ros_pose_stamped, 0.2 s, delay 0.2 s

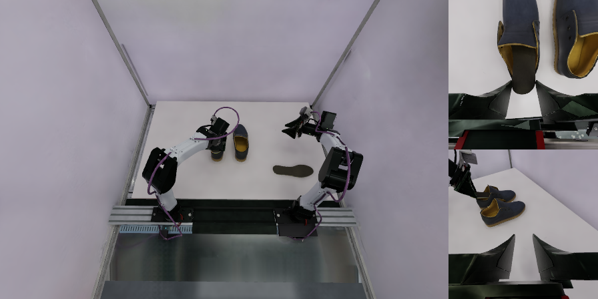R 422 -279 182, 49 85 -20, 86 -50 -2, 40. L 339 96 109, 51 -6 -86, -12 -99 -1, 54. Camera -156 48 946, 50 0 -87, 1 -100 0
right_pose: {position: {x: 0.4221, y: -0.2791, z: 0.1817}, orientation: {x: -0.675, y: -0.380, z: -0.544, w: 0.322}}
right_gripper: {position: 0.0398}
left_pose: {position: {x: 0.3390, y: 0.0961, z: 0.1090}, orientation: {x: 0.962, y: -0.058, z: 0.266, w: 0.013}}
left_gripper: {position: 0.0544}

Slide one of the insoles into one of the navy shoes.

right_pose: {position: {x: 0.4220, y: -0.2790, z: 0.1819}, orientation: {x: -0.675, y: -0.380, z: -0.544, w: 0.322}}
left_pose: {position: {x: 0.3485, y: 0.0945, z: 0.1029}, orientation: {x: 0.956, y: -0.060, z: 0.285, w: 0.022}}
left_gripper: {position: 0.0141}
